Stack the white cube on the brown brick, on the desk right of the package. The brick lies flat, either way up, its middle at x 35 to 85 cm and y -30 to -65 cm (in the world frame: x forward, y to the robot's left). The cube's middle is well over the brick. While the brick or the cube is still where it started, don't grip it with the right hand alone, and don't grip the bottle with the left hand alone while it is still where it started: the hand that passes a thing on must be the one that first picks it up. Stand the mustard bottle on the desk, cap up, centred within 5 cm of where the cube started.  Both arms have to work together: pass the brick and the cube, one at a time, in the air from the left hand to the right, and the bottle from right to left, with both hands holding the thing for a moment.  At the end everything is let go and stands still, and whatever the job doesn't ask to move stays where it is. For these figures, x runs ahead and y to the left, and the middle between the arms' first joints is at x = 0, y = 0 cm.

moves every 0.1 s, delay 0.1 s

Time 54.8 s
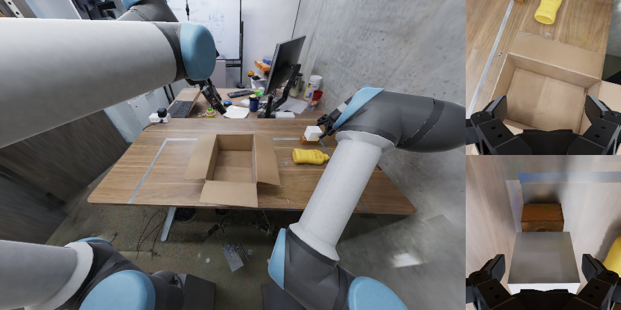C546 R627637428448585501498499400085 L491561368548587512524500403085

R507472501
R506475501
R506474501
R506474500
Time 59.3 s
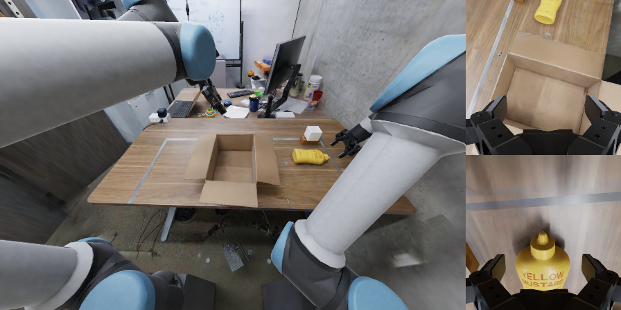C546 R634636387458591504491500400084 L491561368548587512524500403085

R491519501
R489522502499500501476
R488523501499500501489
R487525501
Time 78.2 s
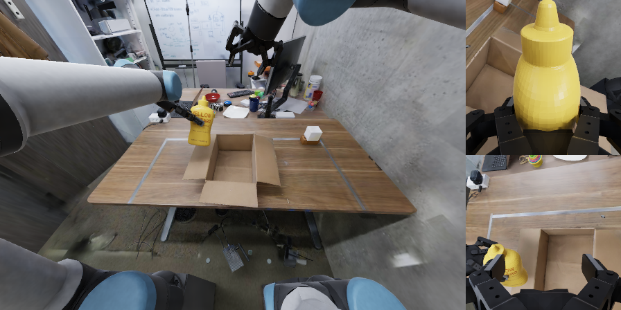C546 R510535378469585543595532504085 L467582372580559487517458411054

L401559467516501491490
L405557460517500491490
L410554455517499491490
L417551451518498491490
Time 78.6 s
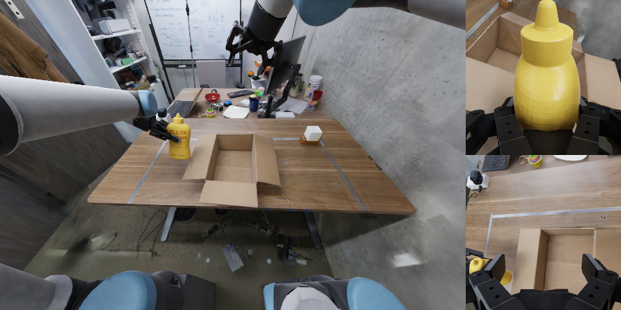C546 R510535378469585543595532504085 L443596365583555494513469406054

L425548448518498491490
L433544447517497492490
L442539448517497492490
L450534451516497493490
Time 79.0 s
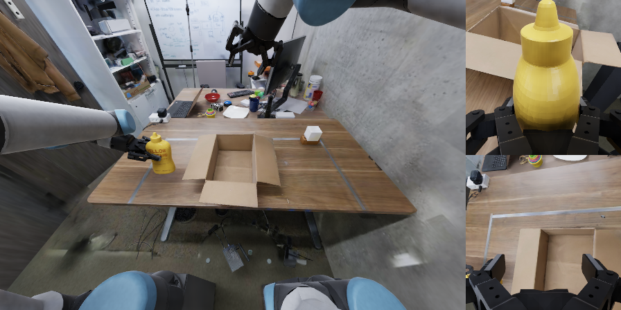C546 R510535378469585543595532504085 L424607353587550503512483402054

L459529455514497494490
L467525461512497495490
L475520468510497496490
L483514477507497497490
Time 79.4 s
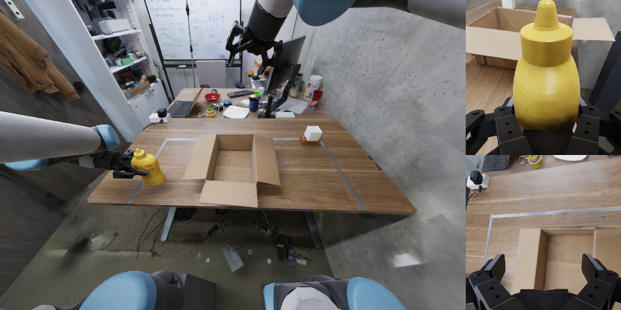C546 R510535378469585543595532504085 L413614342589545510514495401054

L490509485504498497490
L495506491502498498490
L498504495
L499503498
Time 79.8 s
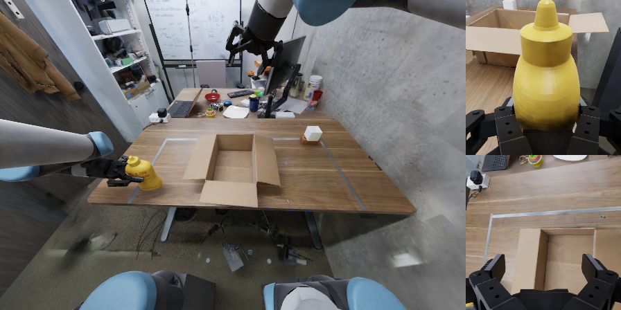C546 R510535378469585543595532504085 L409617338589543514515500401054

L500502499
hold
hold
hold
hold
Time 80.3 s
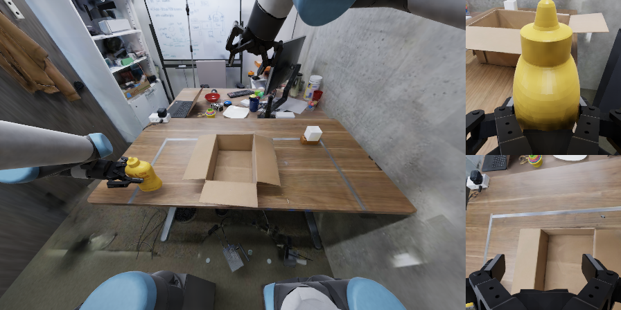C546 R510535378469585543595532504085 L409617338589542514516500401054

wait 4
L500506500
L500512500
L500517500
L500521500
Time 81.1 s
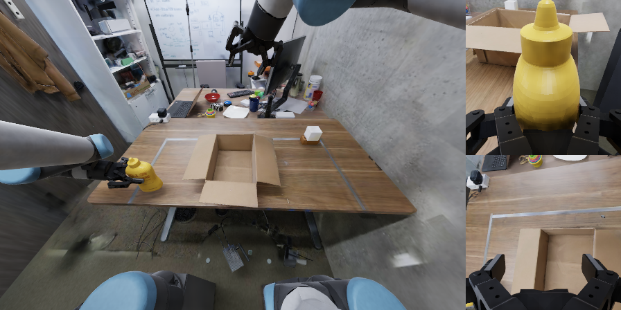C546 R510535378469585543595532504085 L409618338590542515516500401054

L500518500
L500519500
L500520500
L500522500501501500490
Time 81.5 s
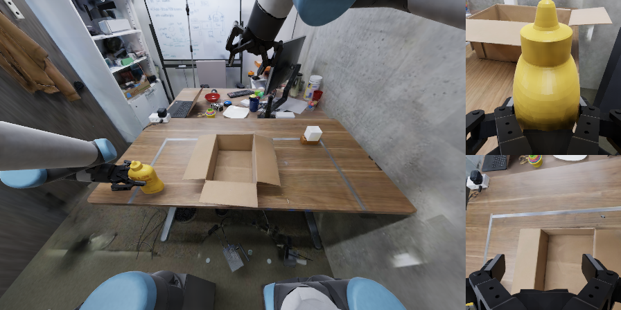C546 R510535378469585543595532504085 L409623338589542515516500401054

L500524500
L500520500
L500516500
L500513500
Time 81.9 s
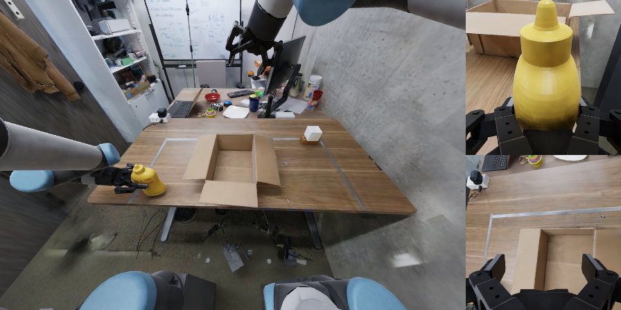C546 R510535378469585543595532504085 L409628338590542515516500401054

L500510499
L500508499
L500505499500500500531
L499503499500500500531
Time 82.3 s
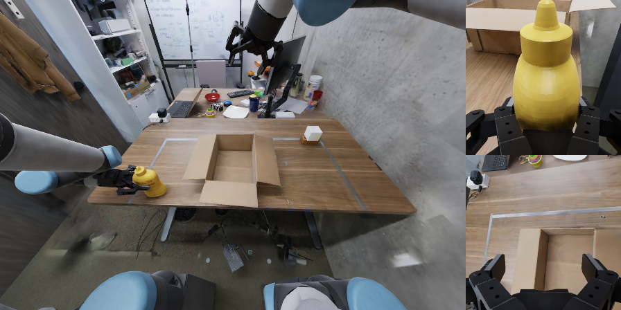C546 R510535378469585543595532504085 L409631338590542514516501401054

L499502500500500500531
L499501500500500500531
L497499500500500500524
L496497499500500500508
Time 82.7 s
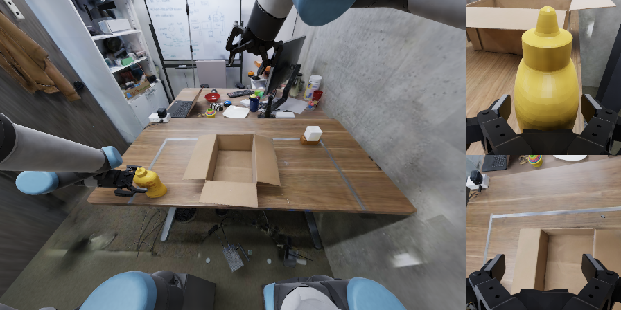C546 R510535378469585543595532504085 L409631338590542515516501401081

L492492499
L488489498
L485485498
L483483497
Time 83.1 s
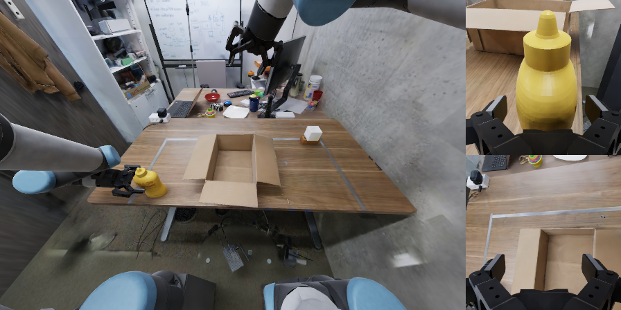C546 R510535378469585543595532504085 L408630337590541515516500401085

L483482497
L484483497
L483483497
L483483497
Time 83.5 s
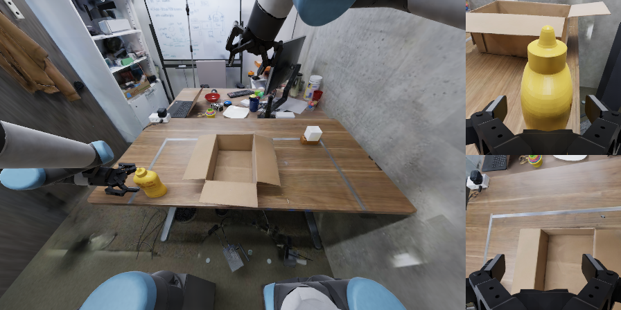C546 R510535378469585543595532504085 L404626337590541515516500401085

L482482497
L482481496
L482481496
L483482496
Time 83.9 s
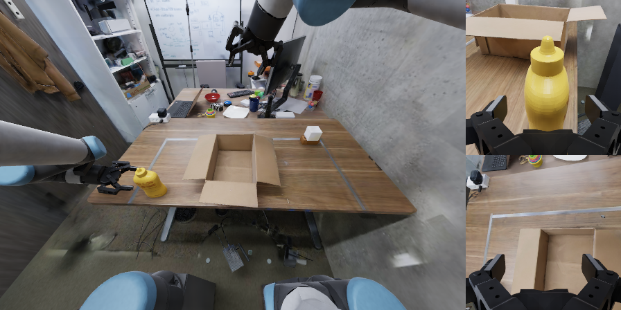C546 R510535378469585543595532504085 L400622336590541515516500401085

L483482497
L483482497
L483482497
L482482496
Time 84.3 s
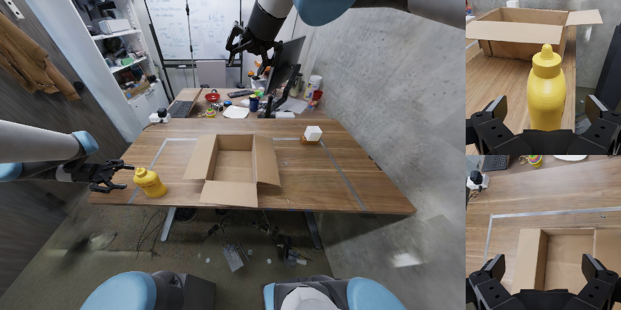C546 R510535378469585543595532504085 L396618336590541515516500401085

L482481496
L483482496
L487487497
L492491498
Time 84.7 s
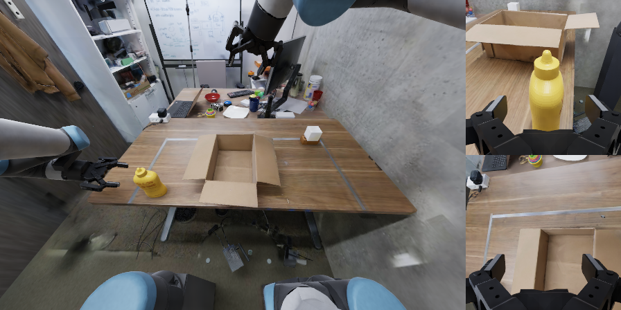C546 R510535378469585543595532504085 L392614335590541515516501401085

L495495498
L498497499
L499498499
L499498499
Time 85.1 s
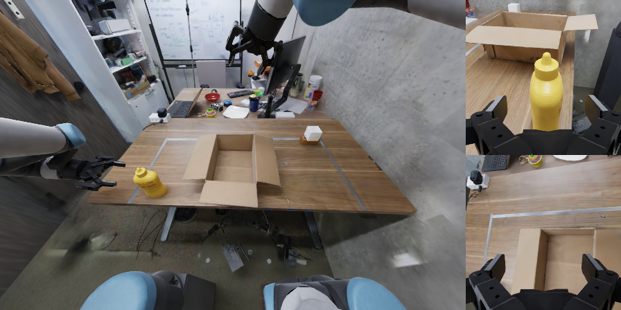C546 R510535378469585543595532504085 L390613335590541515516501401085

hold
hold
hold
hold
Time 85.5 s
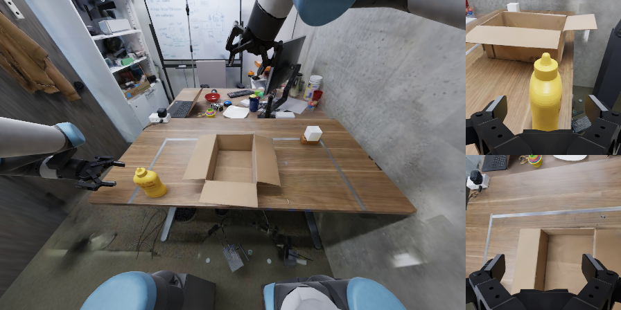C546 R510535378469585543595532504085 L390613335590542515516500401085

hold
hold
hold
hold
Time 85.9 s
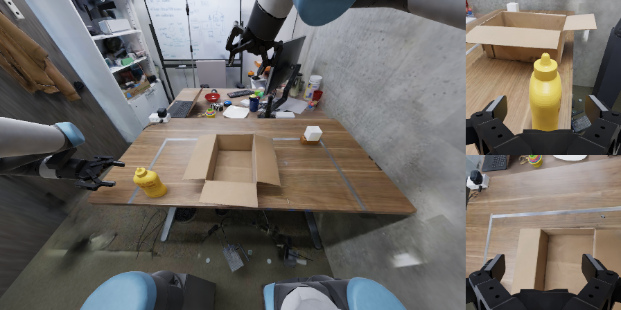C546 R510535378469585543595532504085 L390612335590542514516501401085

hold
hold
hold
hold
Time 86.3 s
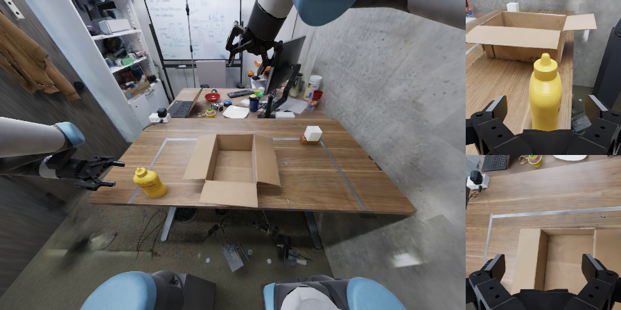C546 R510535378469585543595532504085 L390612335590542514516501401085

hold
hold
hold
hold
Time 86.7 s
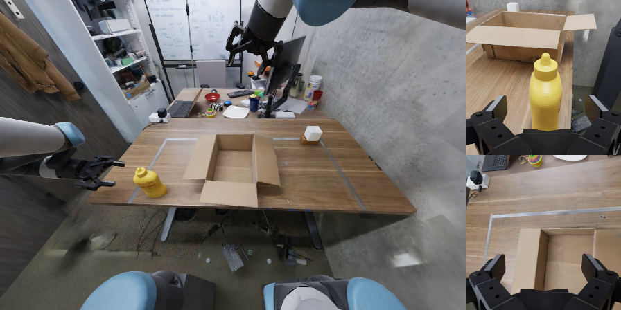C546 R510535378469585543595532504085 L390612335590542514516501401085

done
